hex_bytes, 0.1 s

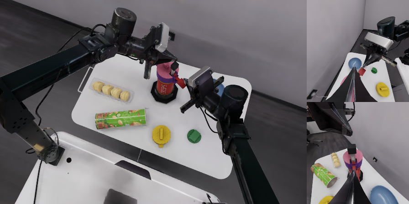R 110 652 278, -58 35 74, 79 0 61, 0. L 61 580 321, 93 34 -11, -11 -1 -99, 0. Camera 912, 0 95 30, 100 0 0

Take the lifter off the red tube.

7EC87074883981F7ABBA08297D57A78447F88AFD43
